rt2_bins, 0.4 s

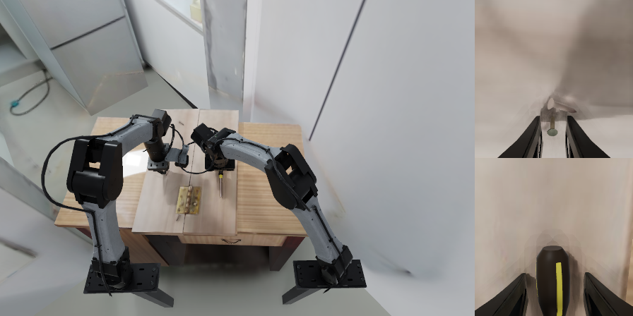R 377 23 42, 30 -1 -95, 0 -100 1, 49. L 363 231 47, -1 0 -100, -100 -3 1, 23. Camera -151 -6 913, 54 -3 -84, -2 -100 2

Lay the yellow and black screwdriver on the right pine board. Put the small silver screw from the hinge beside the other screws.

0 121 122 168 127 128 128 105 119 130 169 128 128 127 163
